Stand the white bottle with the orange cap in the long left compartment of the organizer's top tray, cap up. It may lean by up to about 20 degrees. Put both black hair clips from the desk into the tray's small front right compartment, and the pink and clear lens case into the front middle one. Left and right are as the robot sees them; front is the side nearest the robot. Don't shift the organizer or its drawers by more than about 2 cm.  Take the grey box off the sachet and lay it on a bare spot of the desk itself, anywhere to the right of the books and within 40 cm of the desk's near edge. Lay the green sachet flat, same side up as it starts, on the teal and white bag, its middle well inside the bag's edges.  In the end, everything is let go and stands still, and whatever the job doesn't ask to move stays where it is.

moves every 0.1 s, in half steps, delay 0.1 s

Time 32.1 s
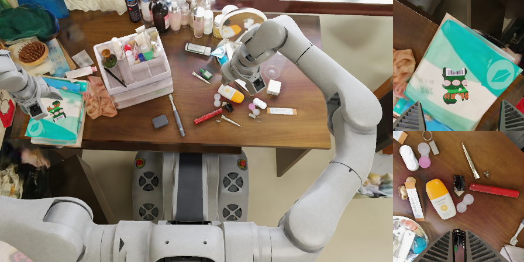C571 R525784392485597520418499442014e586698323 L373788371491598515413500451101e377658291

R348434526508524500500e406458543
R361448532508520502500
R368468532508518502500
R368478532506516502500
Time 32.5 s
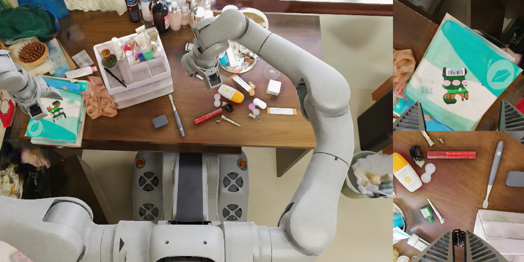C571 R496774396488596525410500457014e568692330 L373788371491598515413500451101e377658291

R376486530504512501500
R387490531504510501500
R414494525504508501500
R437494517
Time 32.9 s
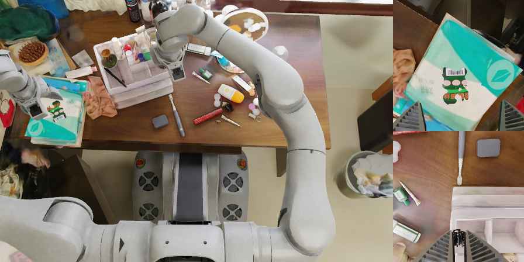C571 R474773402489596527406499465014e546692332 L373788371491598515413500451101e377658291

R469494512e464488494
R488494505e494488500
R496488505
R496490505
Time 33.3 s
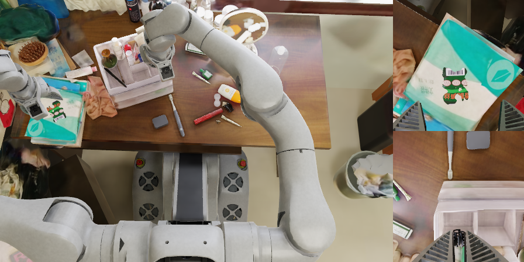C571 R469773403490596528406500465014e537691331 L373788371491598515413500451101e377658291

R498492506
R500492506
R499496504
hold
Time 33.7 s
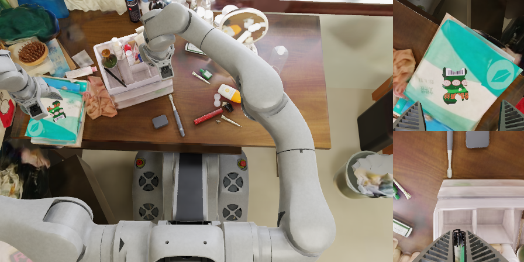C571 R468772404489595528406500466014e537690331 L373788371491598515413500451101e377658291

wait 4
R499520502502502501500
R501540502502504501500
R504552499
R502550499
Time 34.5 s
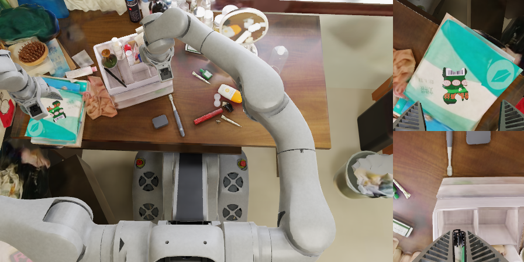C571 R468776405490595530406500467014e538692331 L373788371491598515413500451101e377658291

R501546498
R497542497
R497536497
R497530497
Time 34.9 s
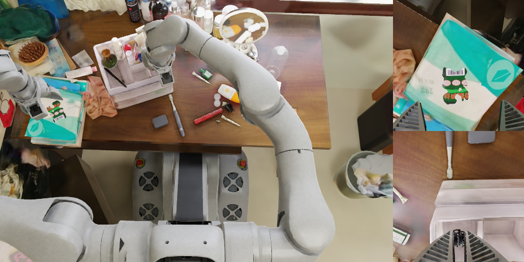C571 R469783405490595530405500467014e537695330 L373788371491598515413500451101e377658291

R499520498499500502514
R499512496499500502506
R503508497
R502506499
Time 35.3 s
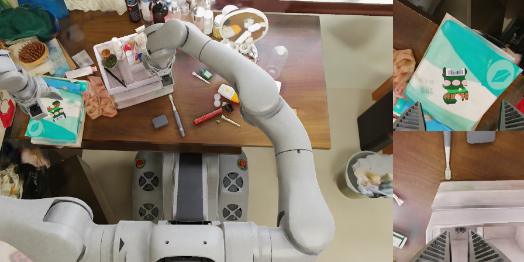C571 R468786405489595530405499467021e537697330 L373788371491598515413500451101e377658291

R501504498
R501504498
R499504498
hold
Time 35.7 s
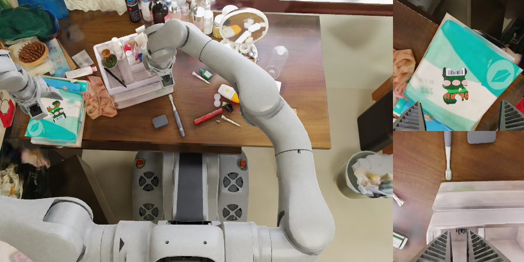C571 R468786405489595530405499468020e538697330 L373788371491598515413500451101e377658291

hold
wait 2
R499478496
R502454492
R506432495
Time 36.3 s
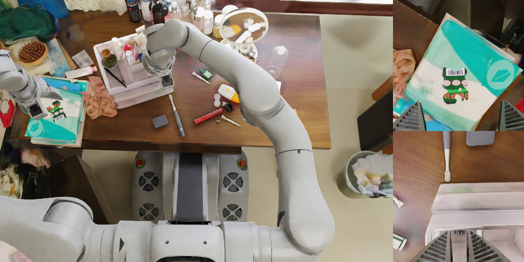C571 R468785404489595529405499467020e539696330 L373788371491598515413500451101e377658291

R507424498
R520420489
R535418481501498498500
R572458475501494498500
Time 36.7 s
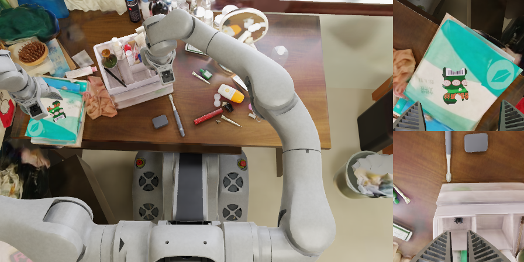C571 R470772400489595528406499467020e545691332 L373788371491598515413500451101e377658291

R599500469499490498500
R618528466497488497500e623488492
R621542463495484494500e613492483
R617544470497482495506
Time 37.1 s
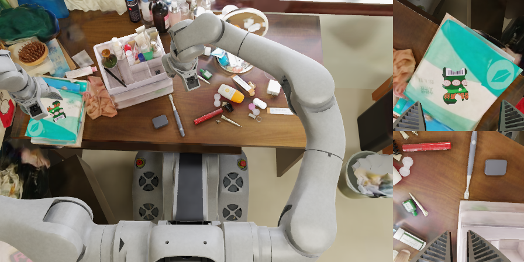C571 R488773393488596526409500458020e565688332 L373788371491598515413500451101e377658291

R615552471495480496506
R613570469493480496506
R609576469493482496500
R600578471492482498500
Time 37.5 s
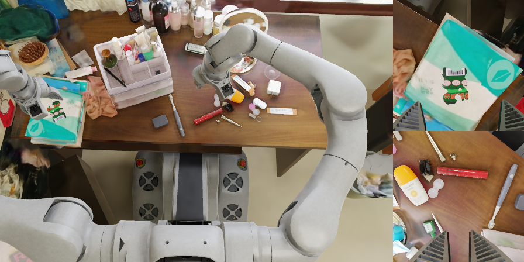C571 R510784388488597522416502446026e582692326 L373788371491598515413500451101e377658291

R600578471492484498500
R594574471492486498500
R583566472494488498500
R561548478496494501505
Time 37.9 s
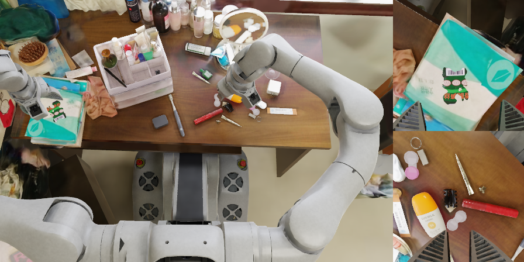C571 R529798385487598518423502436026e592699320 L373788371491598515413500451101e377658291

R542534483496498501505
R521516492e512490493
R508508494e506486500
R497490510
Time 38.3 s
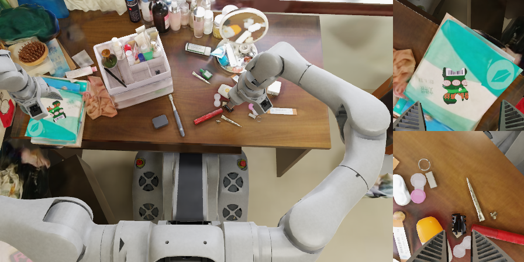C571 R536805381487598515425500434030e596701316 L373788371491598515413500451101e377658291

R496492505
hold
hold
hold
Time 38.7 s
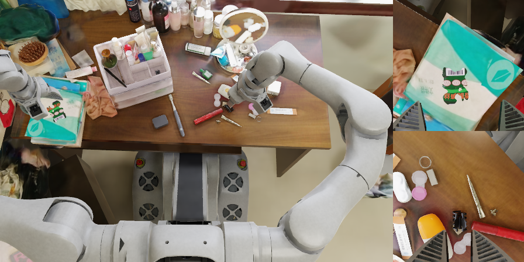C571 R536804382487598515425500434030e596700316 L373788371491598515413500451101e377658291

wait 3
R497524503
R492548506
R489566503
R487568500
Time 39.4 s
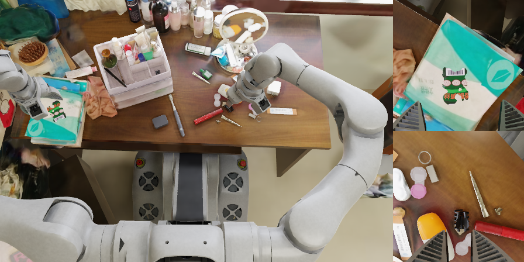C571 R535809384487598516425501434030e595702317 L373788371491598515413500451101e377658291

R490556499
R492544498
R494532498
R496528499
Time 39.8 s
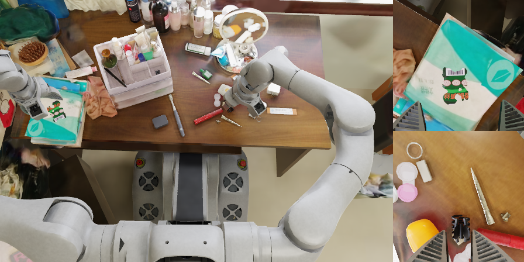C571 R533818385486598516425500434030e592706317 L373788371491598515413500451101e377658291

R497518497
R499510496
R499506496500500500495
R499506496500500500495
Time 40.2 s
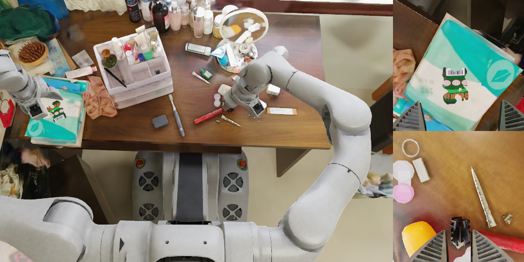C571 R533820385486598516425500434030e591707318 L373788371491598515413500451101e377658291

R502506494500500500495
R501504496500500500495
R501502498500500500495
R500502500500500500495
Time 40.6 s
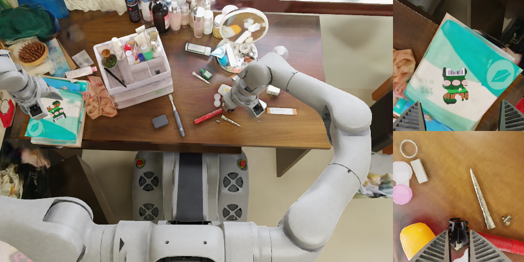C571 R533821384486598516425500434023e591708317 L373788371491598515413500451101e377658291

R500502500500500500495
R501502498500500500495
R500500500500500500508
hold
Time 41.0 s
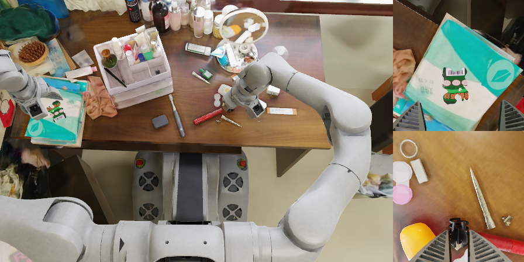C571 R533821385486598516425500434023e591708317 L373788371491598515413500451101e377658291

hold
hold
R501474498
R503448497
R494420505
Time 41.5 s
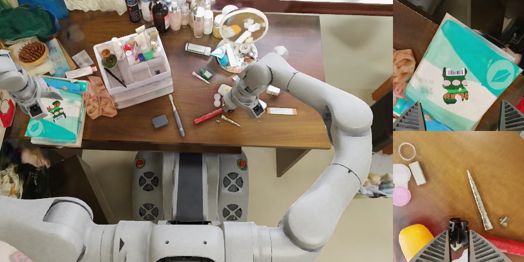C571 R533819383486598515425500434023e592707317 L373788371491598515413500451101e377658291

R488406511
R461400520504506501500
R438400526508512502500
R418402530510512503500
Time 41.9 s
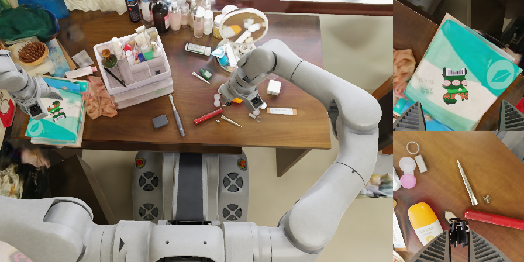C571 R528802384486598516422499437023e591700320 L373788371491598515413500451101e377658291

R409404534512514503500e462454531
R403404540513518504500
R403408540515518504500
R396420541515518506500
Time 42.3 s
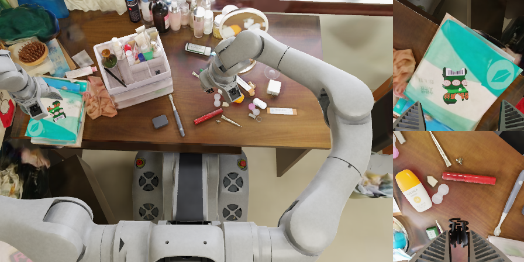C571 R510785390486596524415501447023e583693325 L373788371491598515413500451101e377658291

R391430539513518506500
R381438542512518508500
R377446543512518508500
R385462537510514507500
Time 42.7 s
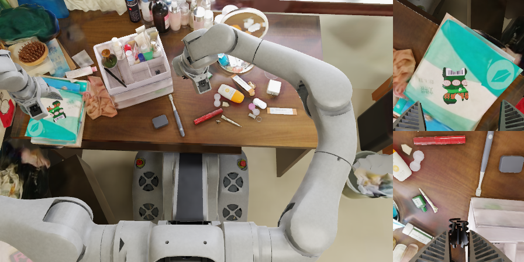C571 R489773397486593534408501460023e571689330 L373788371491598515413500451101e377658291

R390472533508510507500
R418484524505506504500
R438490513501504502500
R467494505
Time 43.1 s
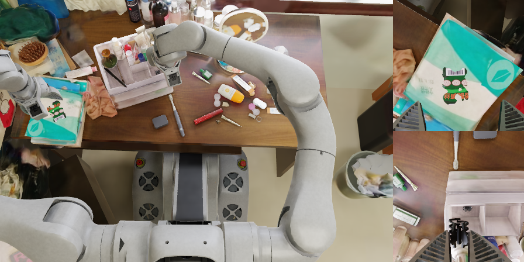C571 R472769404486591539406500467023e555689333 L373788371491598515413500451101e377658291

R485496500
R494496498
R494496498
R494496498
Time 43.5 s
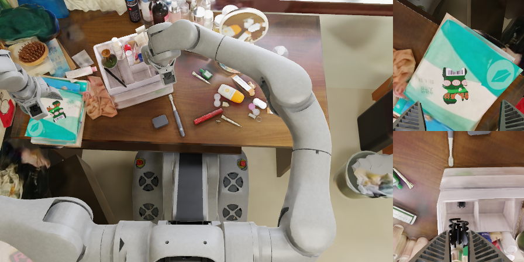C571 R469769404486591539405500467023e552689333 L373788371491598515413500451101e377658291

R496498499
hold
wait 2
R498518501
R497538503502500501500
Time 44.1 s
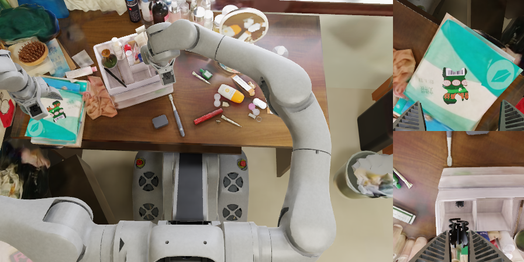C571 R468769404486591539405499467023e552690333 L373788371491598515413500451101e377658291

R499548504
R500550500
R501544502
R501540504
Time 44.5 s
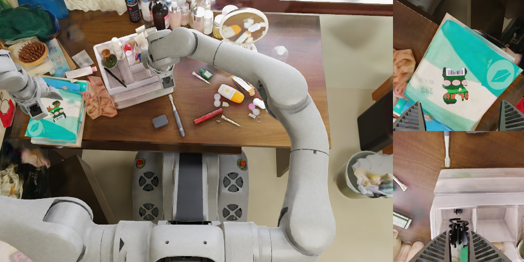C571 R467776405485590540406499467023e551693332 L373788371491598515413500451101e377658291

R503534505
R503530503
R503518503501500498514
R504510501501500498506
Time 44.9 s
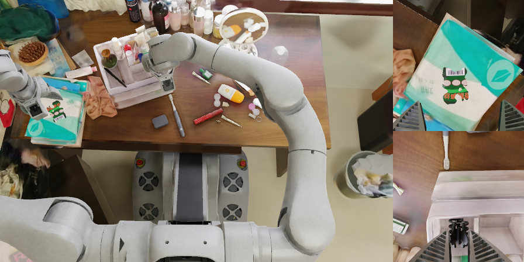C571 R467782405485591540405499467025e550696332 L373788371491598515413500451101e377658291

R504506501
R504506501
R504506501
R504506501
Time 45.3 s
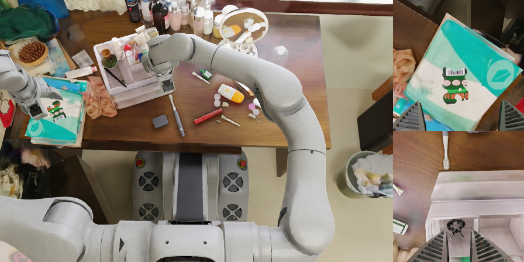C571 R467782405486591540405499467029e550696332 L373788371491598515413500451101e377658291

hold
hold
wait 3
R501476496
R504452493
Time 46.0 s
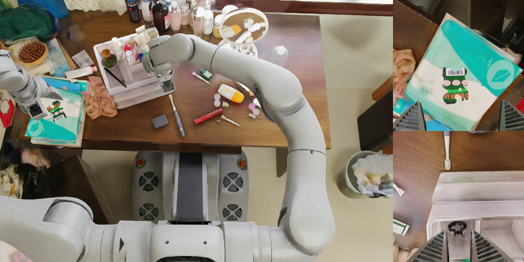C571 R468783405486591540406500467029e550696332 L373788371491598515413500451101e377658291

R505426491
R507416492
R527420481
R548428472499498498500
